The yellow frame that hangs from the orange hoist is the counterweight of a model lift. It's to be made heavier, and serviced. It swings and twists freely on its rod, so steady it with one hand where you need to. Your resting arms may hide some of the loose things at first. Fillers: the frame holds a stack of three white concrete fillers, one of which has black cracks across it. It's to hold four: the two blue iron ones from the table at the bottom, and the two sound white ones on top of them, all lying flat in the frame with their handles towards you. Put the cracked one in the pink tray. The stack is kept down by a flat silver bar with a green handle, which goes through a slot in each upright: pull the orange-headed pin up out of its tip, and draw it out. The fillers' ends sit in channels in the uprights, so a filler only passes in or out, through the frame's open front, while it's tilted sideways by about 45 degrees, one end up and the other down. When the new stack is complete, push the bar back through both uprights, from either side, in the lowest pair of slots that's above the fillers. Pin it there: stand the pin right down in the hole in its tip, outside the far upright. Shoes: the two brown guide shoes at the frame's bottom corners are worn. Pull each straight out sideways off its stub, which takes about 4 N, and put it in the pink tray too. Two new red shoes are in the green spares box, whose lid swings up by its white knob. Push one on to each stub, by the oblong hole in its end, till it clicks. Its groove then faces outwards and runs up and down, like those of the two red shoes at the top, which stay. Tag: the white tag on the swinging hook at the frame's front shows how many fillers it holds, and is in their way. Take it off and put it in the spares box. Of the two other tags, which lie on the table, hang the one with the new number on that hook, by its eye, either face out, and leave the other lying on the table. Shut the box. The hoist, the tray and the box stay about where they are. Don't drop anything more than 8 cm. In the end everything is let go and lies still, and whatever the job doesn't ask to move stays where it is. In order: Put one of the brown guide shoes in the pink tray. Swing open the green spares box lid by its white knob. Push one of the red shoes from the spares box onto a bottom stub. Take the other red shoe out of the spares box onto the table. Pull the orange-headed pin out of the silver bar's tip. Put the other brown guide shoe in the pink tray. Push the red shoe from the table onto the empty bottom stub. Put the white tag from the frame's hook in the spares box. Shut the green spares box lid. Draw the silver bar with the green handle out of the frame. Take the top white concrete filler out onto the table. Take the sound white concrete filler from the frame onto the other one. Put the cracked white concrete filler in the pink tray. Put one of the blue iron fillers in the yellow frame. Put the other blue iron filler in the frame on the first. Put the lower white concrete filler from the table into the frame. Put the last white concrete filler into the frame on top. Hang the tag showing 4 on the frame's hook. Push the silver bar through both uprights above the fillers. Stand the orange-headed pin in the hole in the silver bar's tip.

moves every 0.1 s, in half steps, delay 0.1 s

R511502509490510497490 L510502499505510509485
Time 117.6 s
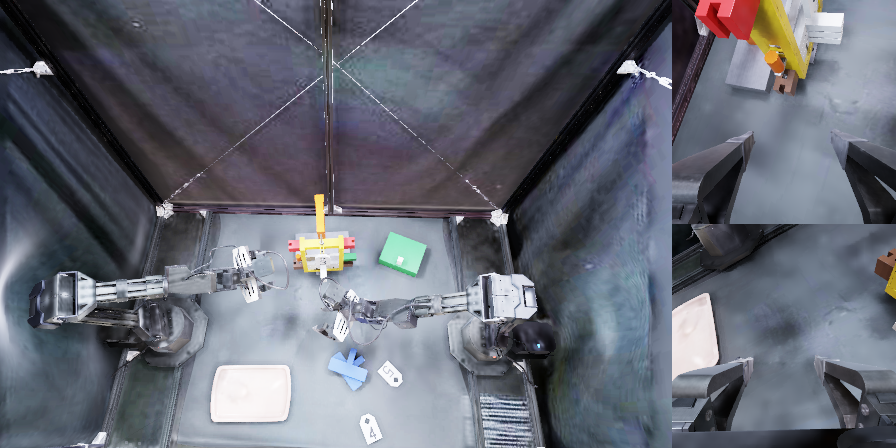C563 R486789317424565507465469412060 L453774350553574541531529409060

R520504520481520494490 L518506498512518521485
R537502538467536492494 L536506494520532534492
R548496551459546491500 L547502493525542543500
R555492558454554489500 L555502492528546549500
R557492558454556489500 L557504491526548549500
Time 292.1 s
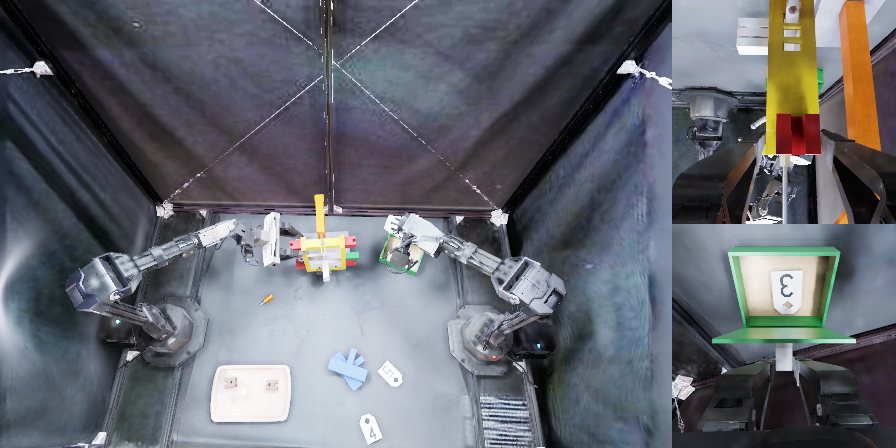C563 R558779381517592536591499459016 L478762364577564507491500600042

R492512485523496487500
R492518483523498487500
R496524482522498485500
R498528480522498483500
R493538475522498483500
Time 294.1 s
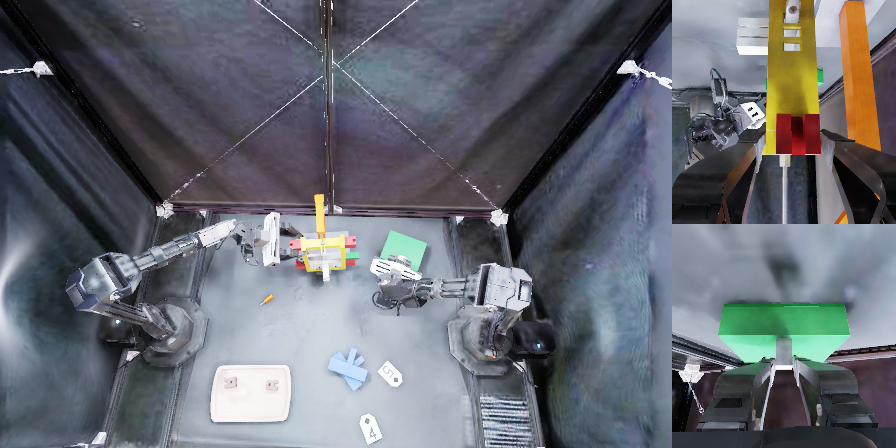C563 R553796368530568567592499460020 L478762364577564507491500600042

R495502507502500498514
R497502506
R497502506
R497500506
R497500506
R495500507
R497502506
R497500506
R497500506
R497500506
R497500506
R497500506
R497500506
R497500506
R497500506
R497500506
R497500506
R497500506
R497500506
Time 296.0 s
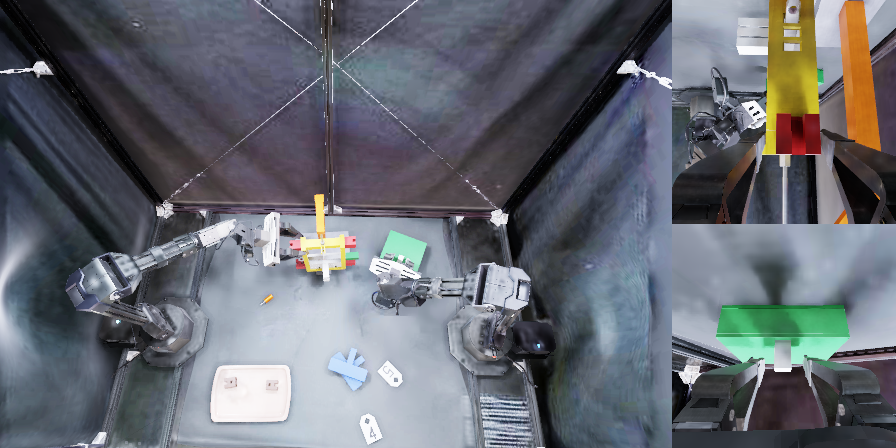C563 R552796368530568567592499460037 L478762364577564507491500600042

R496498504
hold
hold
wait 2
R494486487
R489472471
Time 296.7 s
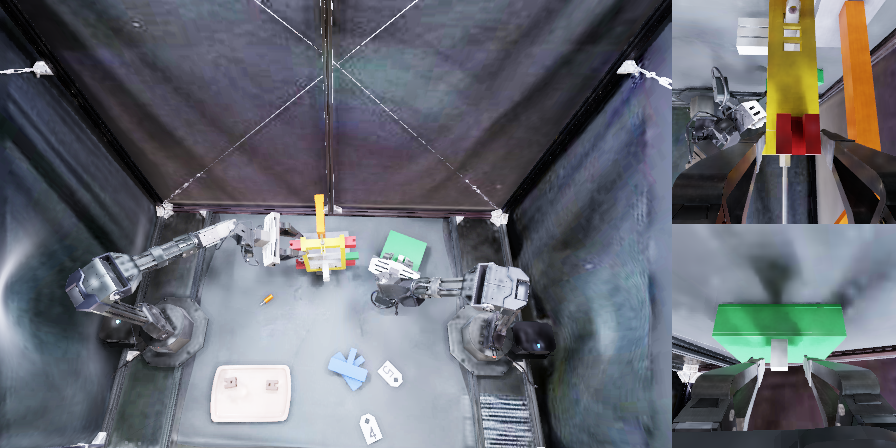C563 R552796369530568567592499460037 L478762364577564507491500600042

R476458468504482500506
R467448472510464501506
R464458488516444498500
R466470502520430496500
R463482510519424492500
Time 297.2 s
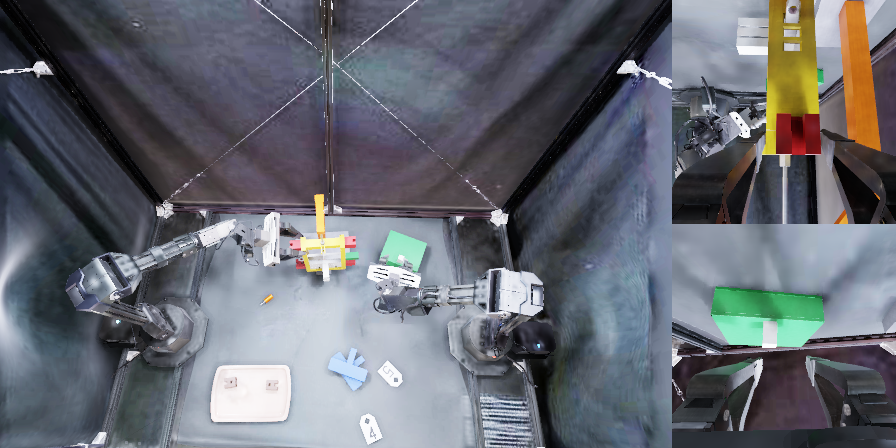C563 R547788365516562577598500480043 L478762364577564507491500600042

R461490512519422488500
R463496510518422484500
R467498510516424482500
R467500508514426478500
R466502504513426474500
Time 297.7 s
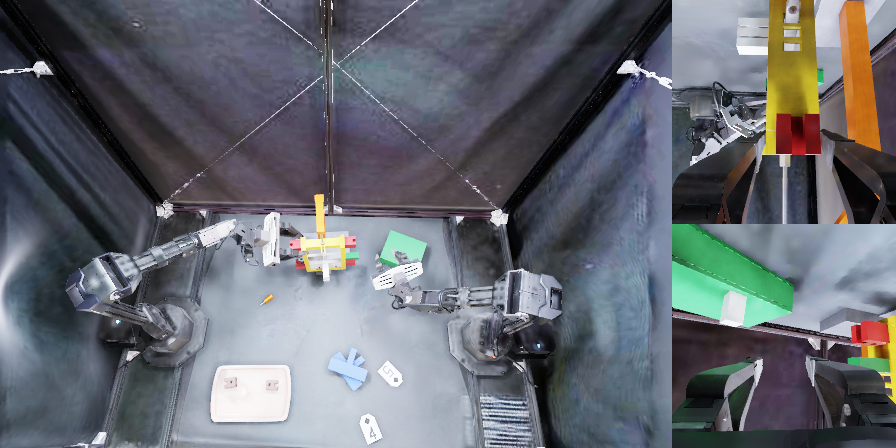C563 R537787369470552580590489541043 L478762364577564507491500600042

R468502498507426471500
R467504494501426470500
R469500489485428472500
R468498486475430473500
R466486486467432480500
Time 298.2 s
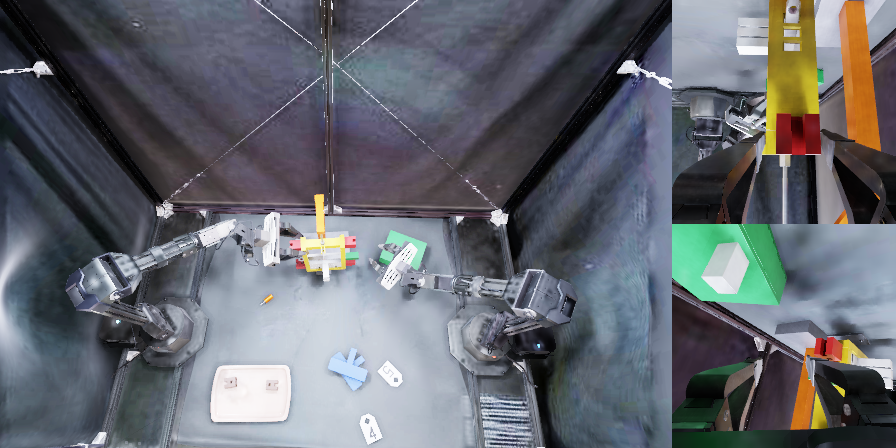C563 R530787369444565552552478583043 L478762364577564507491500600042

R468480486466432484500
R470478487468434482500
R473478493471434479500
R477482497479444478500
R482482502484456482500
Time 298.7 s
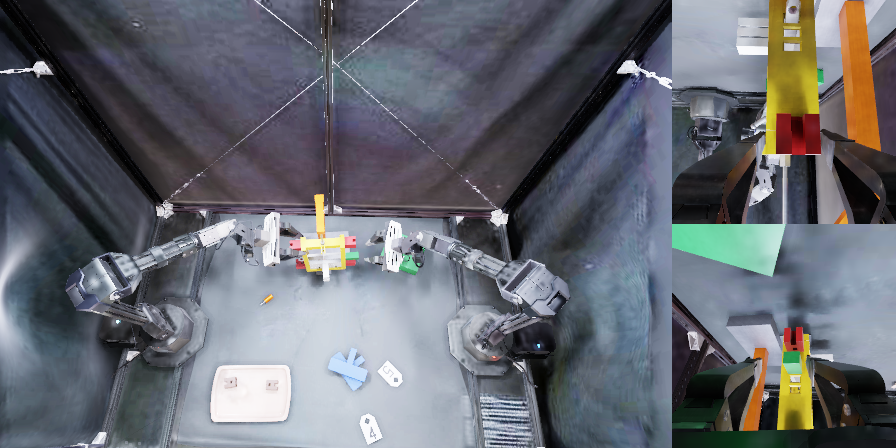C563 R524783369440579510508494599043 L478762364577564507491500600042

R490490501491476489500
R496494500495490494500
R498496500
hold
hold
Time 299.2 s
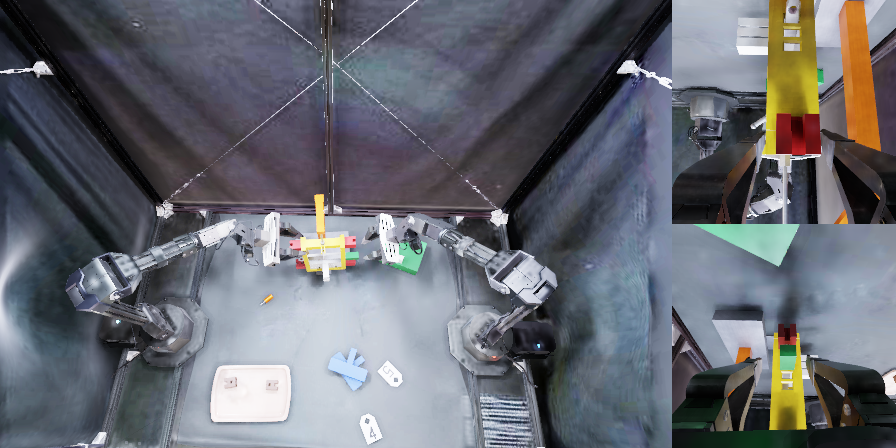C563 R522782369445584497493499600043 L478762364577564507491500600042

hold
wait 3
R496500496500500502500
R491498495
R477510493
R466520488
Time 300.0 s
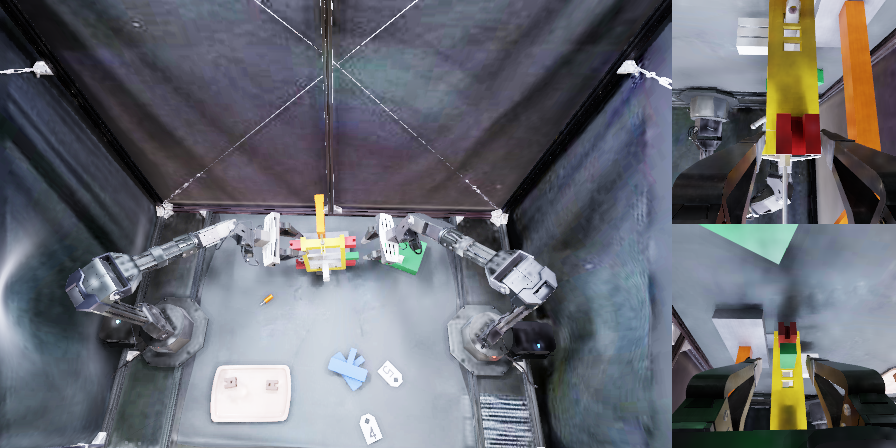C563 R522782369445583497494499600043 L478762364577564507491500600042

R468518488
R473516489
R475514493500502502500
R475514493
R483510492
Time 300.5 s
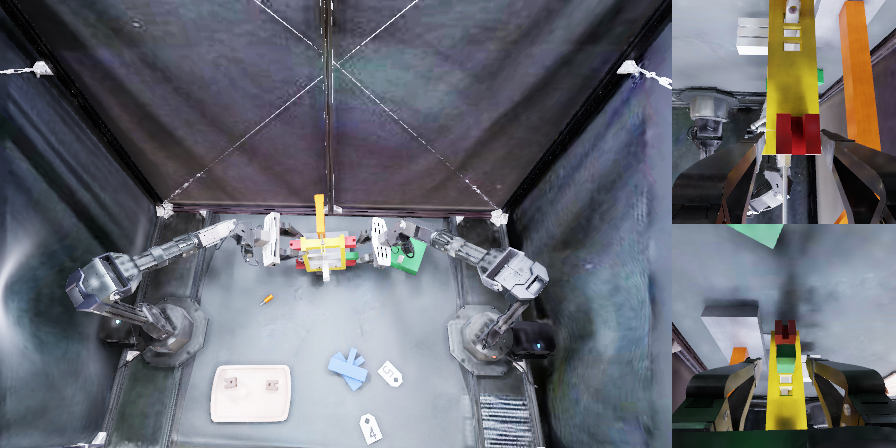C563 R516786368444583498495499600043 L478762364577564507491500600042

R485506494
R483506496
R481508492
R487506493
R496502496502498500500
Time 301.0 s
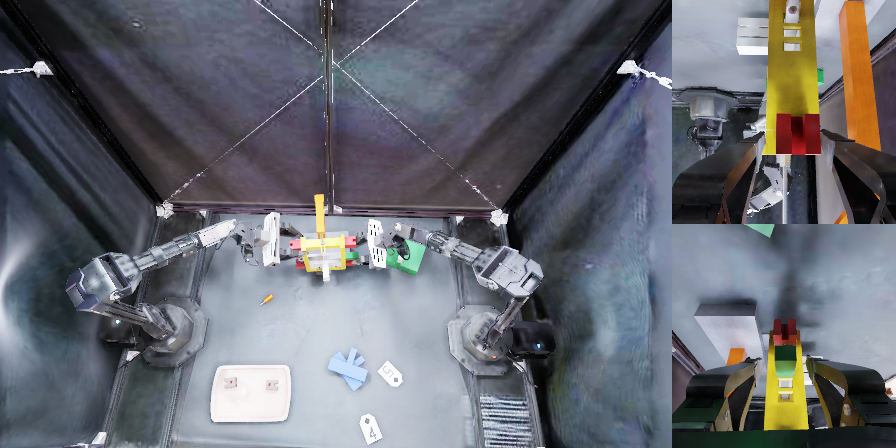C563 R514788368444583498495499600043 L478762364577564507491500600042

R504502502502500498500
R504500502
hold
hold
hold
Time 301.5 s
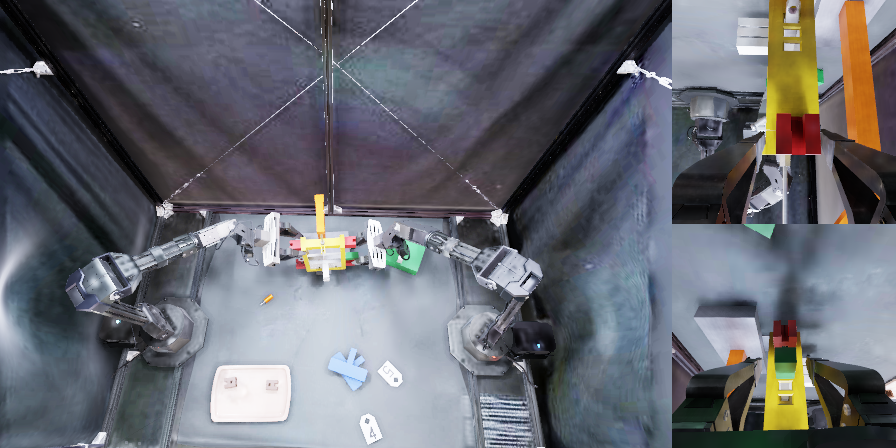C563 R514788368445584498495499600043 L478762364577564507491500600042

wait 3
R500500500500500500494
R500500500500498500494
R500500498500498500489
R500500498500500500489
R500500498500500500489
R500500500500500500489
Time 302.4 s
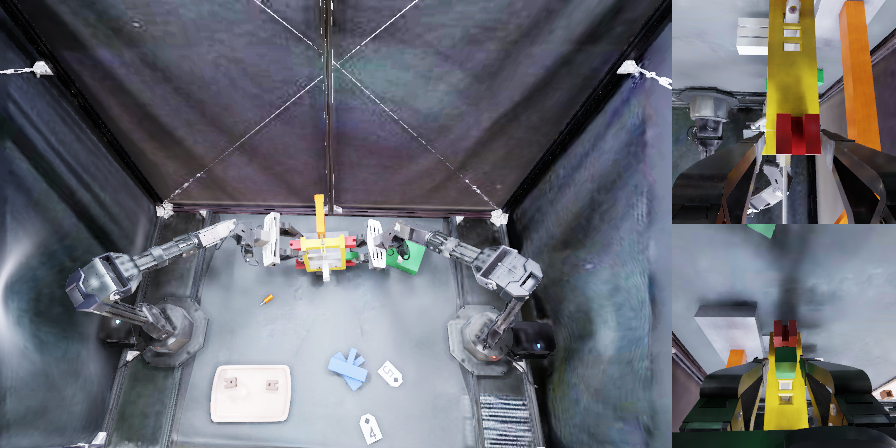C563 R514788368445584498495499600028 L478762364577564507491500600042

R500500498500498500489
R500500498500498500489
R500500500500500500489
R500500502500500500494
R500500500502500500494
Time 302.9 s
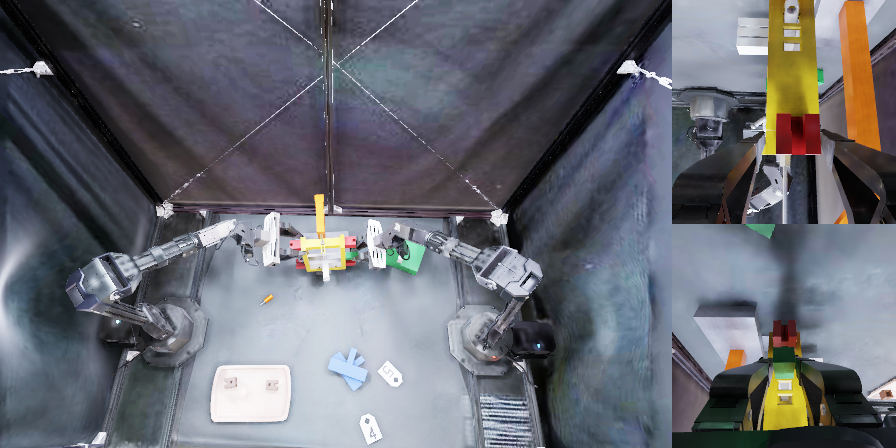C563 R514788368445584498495499600020 L478762364577564507491500600042

R500498500502500500494
R500500500500500500504
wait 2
R502496496500498502500
R505490493
R519490494
R534490494
R544490495
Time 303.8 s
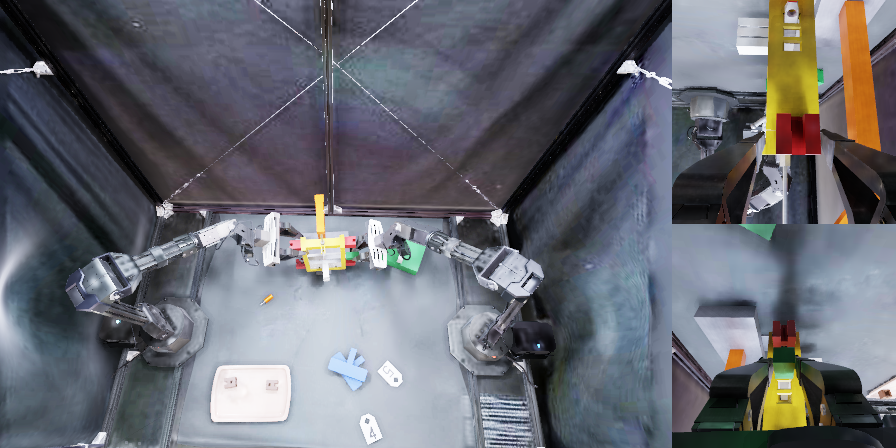C563 R516788367445583498495499600020 L478762364577564507491500600042

R546492497
R554492496
R562494499
R572494500
R578492499
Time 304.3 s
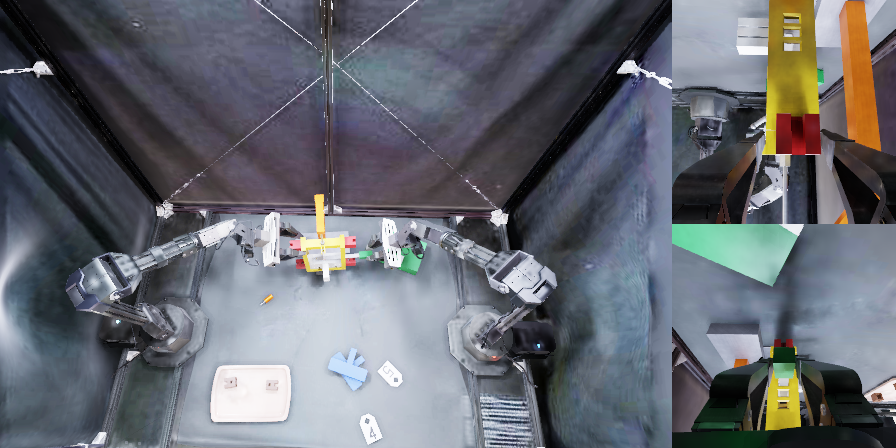C563 R528787368445583498494498600020 L478762364577564507491501600042

R584496498
R584496498500500502500
R580498499
R570498498
R556500496
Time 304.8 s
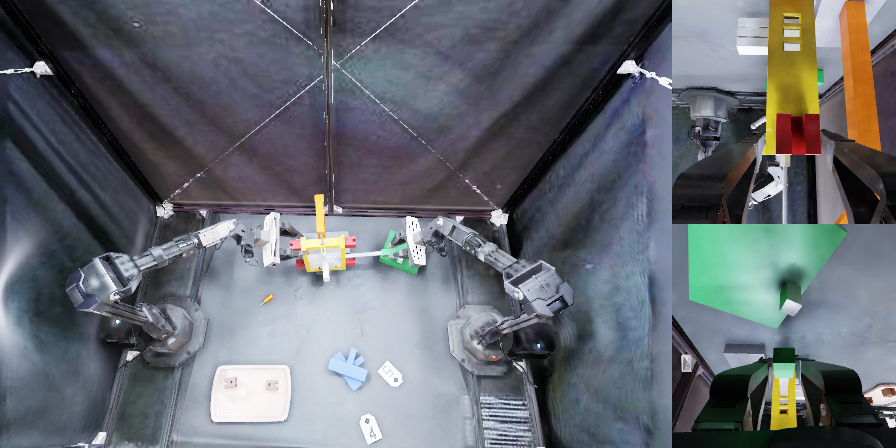C563 R544786369444583499494498600020 L478762364577564507491500600042

R546500495
R538504494
R532504494500498500500
R525504493
R523504491
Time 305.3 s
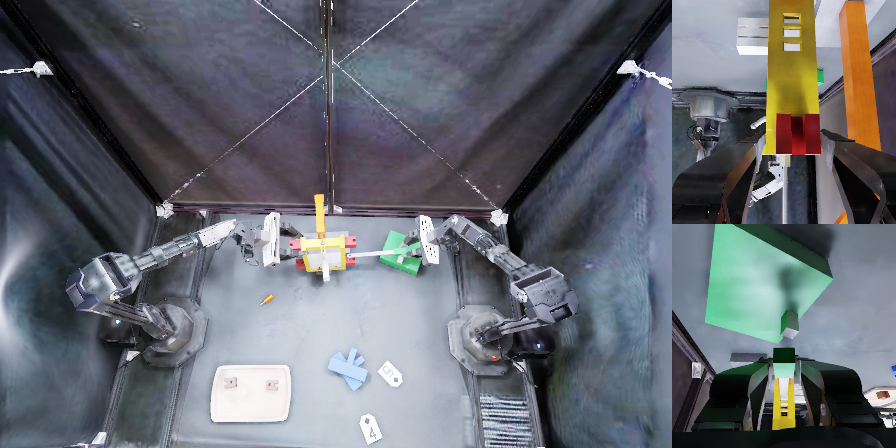C563 R553785370444583499494497600020 L478762364577564507491500600042

R521504492
R515502494
R508506497498500498500
R502508504498502498500
R498506502
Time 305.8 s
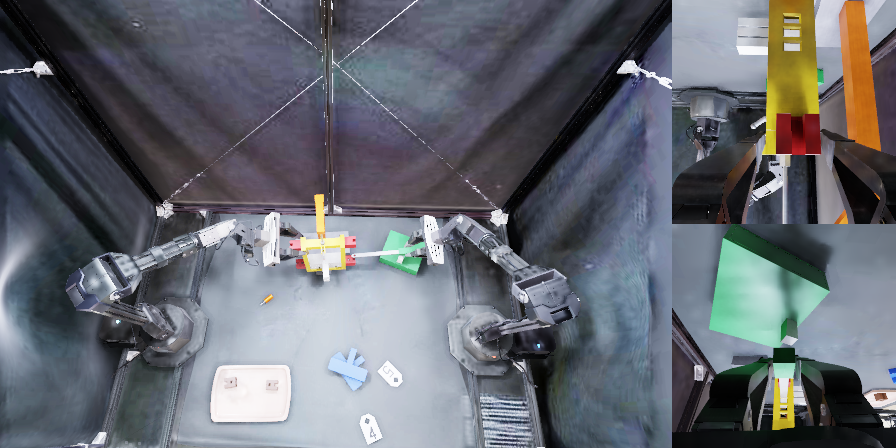C563 R555785370444583499494497600020 L478762364577564507491500600042

R498508502
R498506502
R498504500
R498504500
R498504498
R498504498
R498504498
R500504500
R500504498
R498504498
R498504498
R498504498
R498504498
R498504498
R500504498
hold
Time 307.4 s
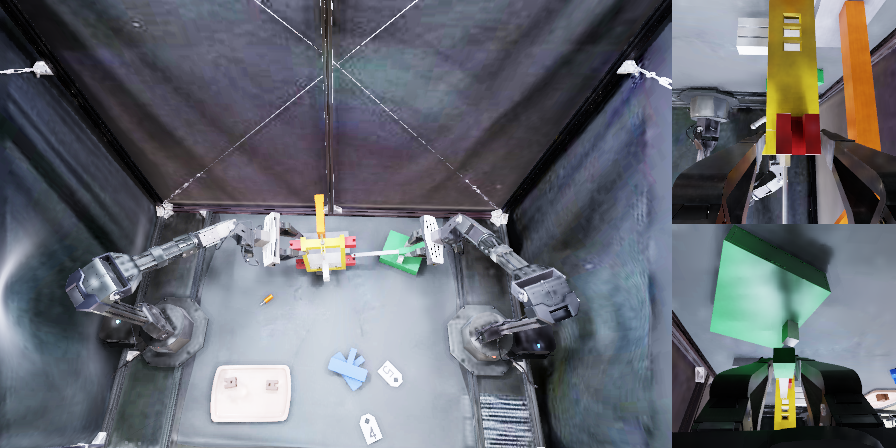C563 R555786371445583499495498600020 L478762364577564507491500600042

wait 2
R498490502496506500500
R498476502496512502500
R491480507493534513500
R483484512492552521500
R475498509489562527500
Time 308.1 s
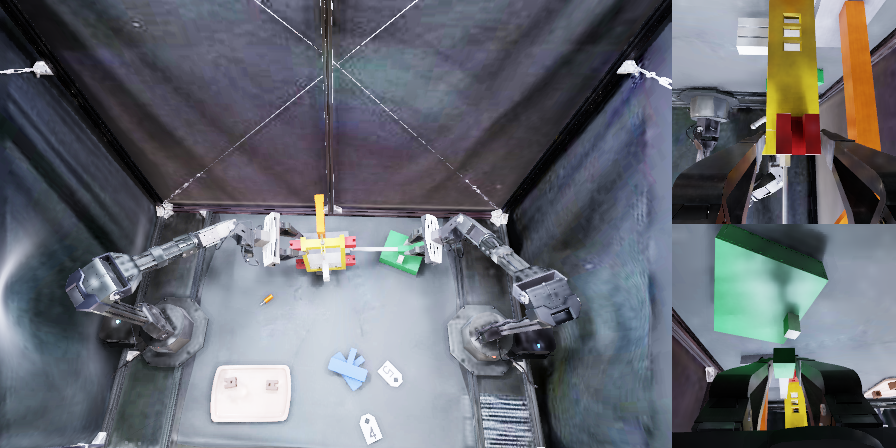C563 R554784372442581503508502600020 L478762364577564507491500600042

R466508504487566530500
R453514491487568530500
R446520486487570528500
R447526476492564515500
R452528471498558500500
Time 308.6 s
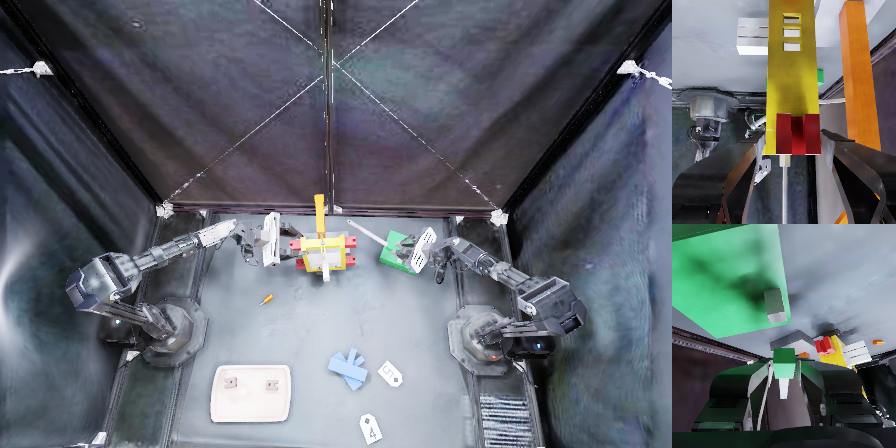C563 R545787371434569529554516583020 L478762364577564507491500600042

R462528464507548489500
R469528459516540482500
R476530452516542482500
R478532446516542482500
R480530434500554484500
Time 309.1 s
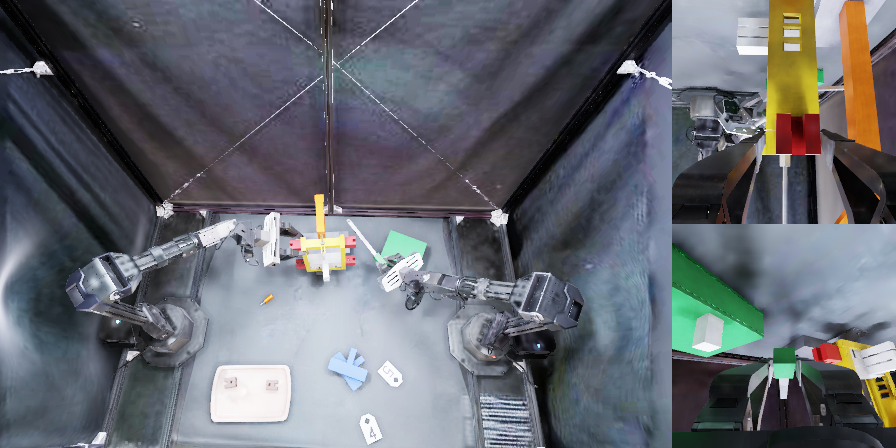C563 R535793362455570555581507558020 L478762364577564507491500600042

R481526426489564489500
R488530417476568487500
R492532414470568483500
R497544438474548487500
R499556460483528492500
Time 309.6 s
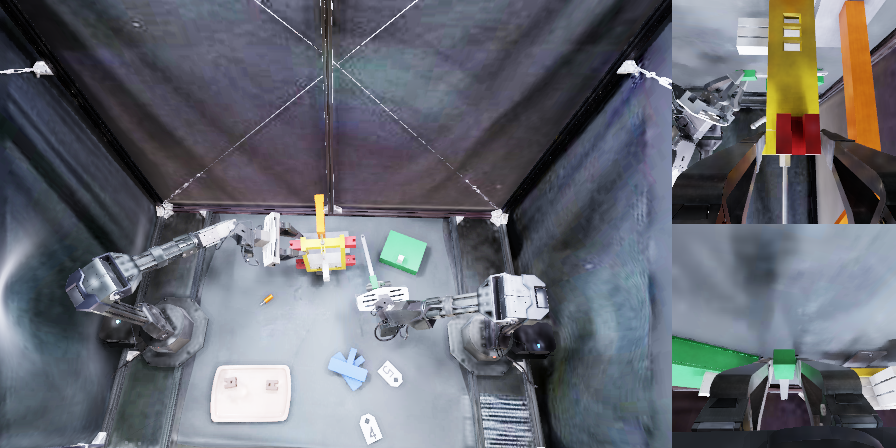C563 R531799345491580559599501515020 L478762364577564507491500600042

R500550484492514497500
R499538494
R498520496
R498506498
R500500500502498500516
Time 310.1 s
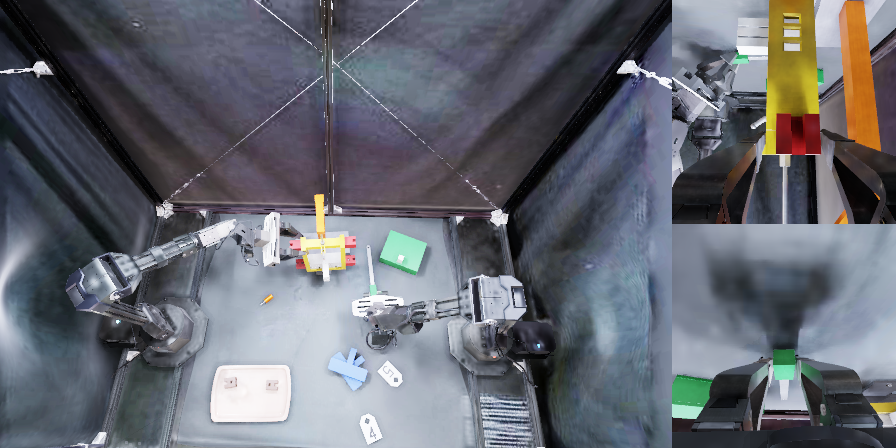C563 R531808342499584555600498505020 L478762364577564507491500600042

R500500498500498500516
R500498498500498500511
hold
hold
hold
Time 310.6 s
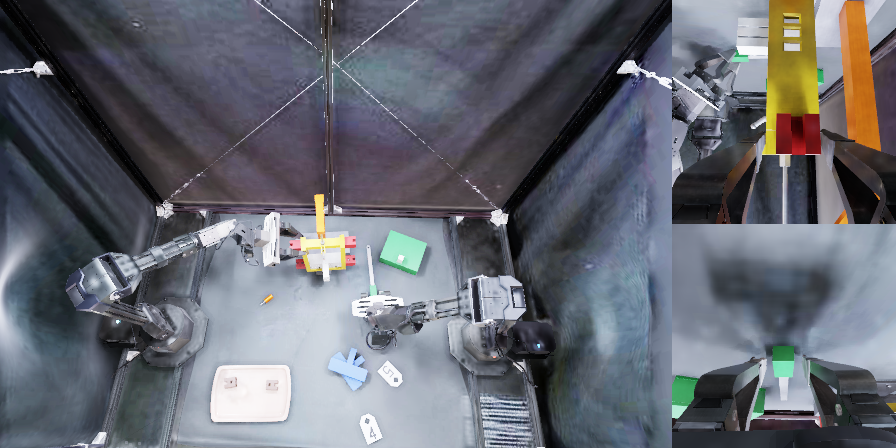C563 R531808342499583555600498505035 L478762364577564507491500600042

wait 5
R502476500
R500452500
R488440497486508516505
R471444495471518531505
R457456497459528547500
R450464500454534558500
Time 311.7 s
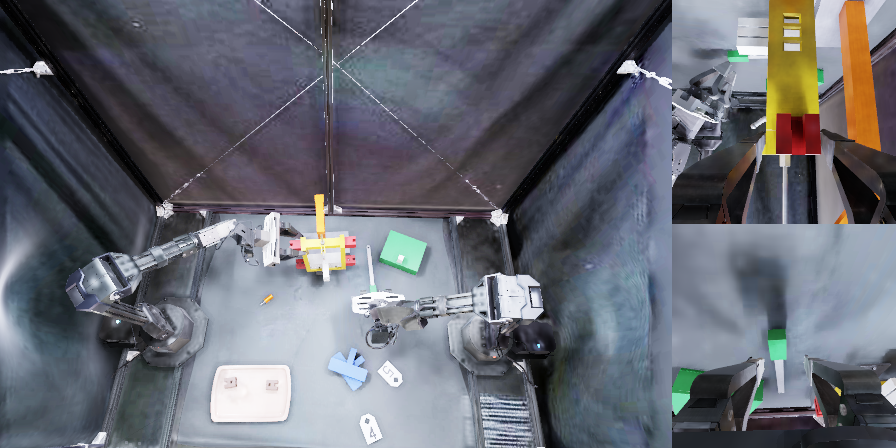C563 R529800340493589546600507501039 L478762364577564507491500600042

R441470497455536564500
R439472499457538565500
R442478503461540567500
R442480507466540568500
R441480511472540574500
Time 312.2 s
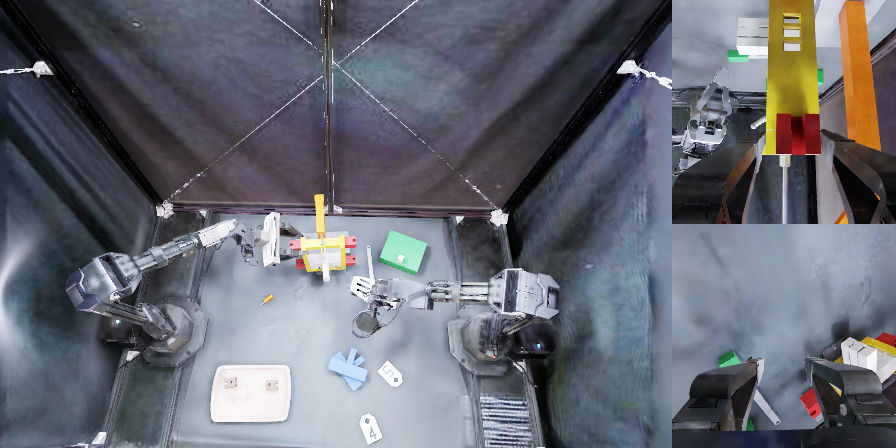C563 R515795339456587522580549465039 L478762364577564507491500600042

R441478513478538575500
R444478517479540577500
R448480518474540573500
R456484521469544566500
R462486518467548560500
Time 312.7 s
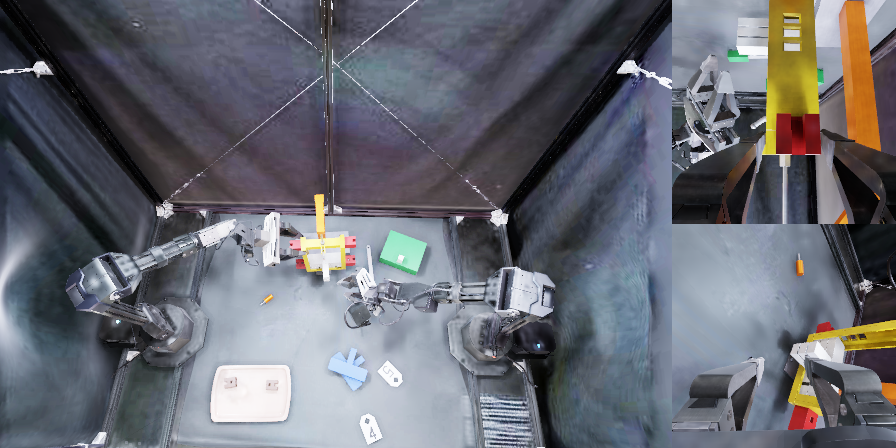C563 R502789341421556527530572437039 L478762364577564507491500600042

R466488518464554554500
R468488516463560550500
R472490519465564546500
R472484521465568544500
R476484521467572542500
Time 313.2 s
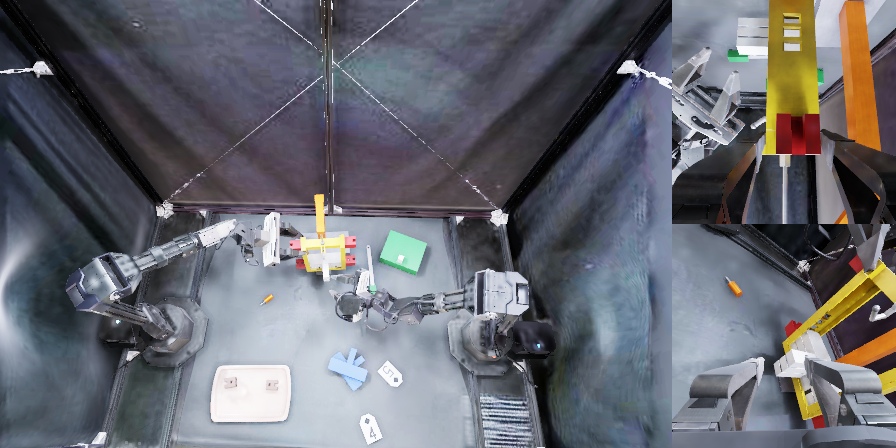C563 R495787343420537547480558421039 L478762364577564507491500600042

R480486520468572540500
R486490518470574538500
R492492515472576535500
R496492515474576533500
R499494512473576529500
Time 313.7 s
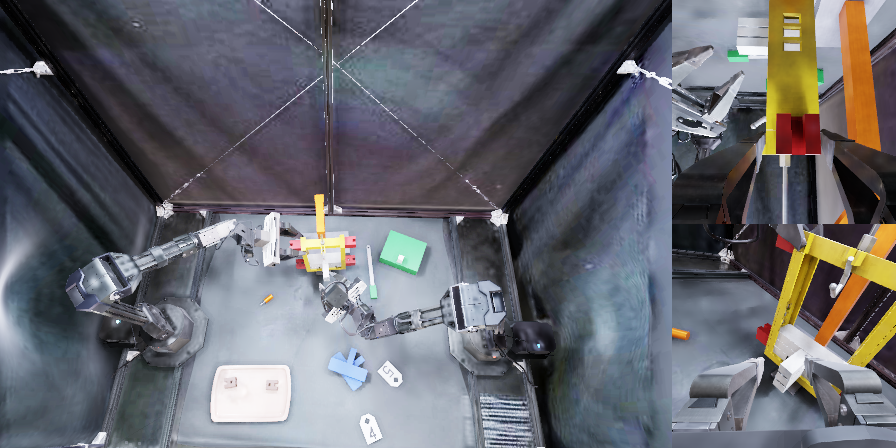C563 R491784347446532578427527438039 L478762364577564507491500600042

R503496510475576525500
R505500506474576523500
R504500504478564519500
R504500502483552514500
R500496502491532509500
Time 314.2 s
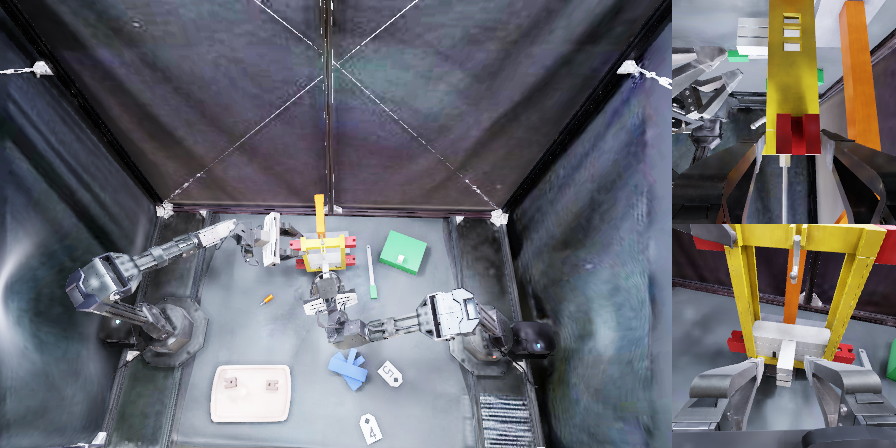C563 R492784349486542590402505482039 L478762364577564507491500600042

R500496504496516504500
R498494504
R499494506
R497494506
R497492508
